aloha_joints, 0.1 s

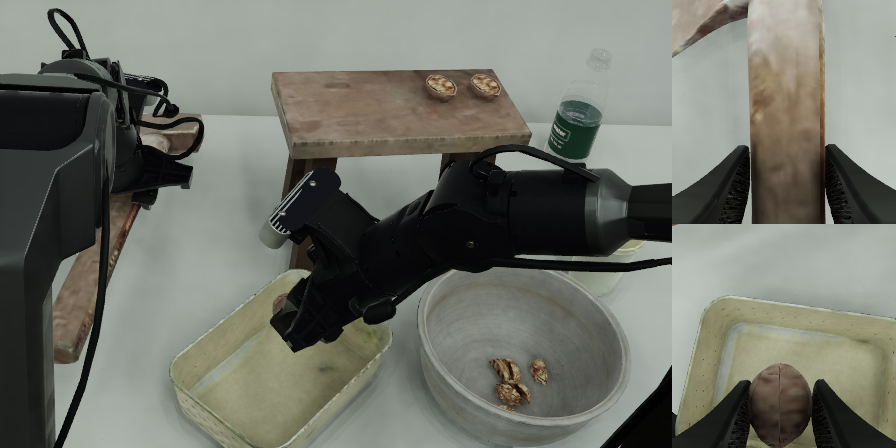R joints 59 113 -81 -6 32 10, 265 116 143, 33 43 -84, 80 -60 1, 31. L joints -2 117 -80 -10 30 18, 489 272 79, 44 -11 -89, -22 -97 1, 38. Camera -234 214 718, 72 -17 -68, -12 -98 13
[-0.043, 2.044, -1.397, -0.173, 0.515, 0.313, 0.38, 1.029, 1.970, -1.422, -0.105, 0.563, 0.168, 0.31]

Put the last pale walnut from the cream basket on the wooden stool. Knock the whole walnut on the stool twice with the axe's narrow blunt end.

[-0.044, 1.947, -1.439, -0.173, 0.557, 0.300, 0.00, 1.015, 1.890, -1.444, -0.106, 0.661, 0.184, 0.20]
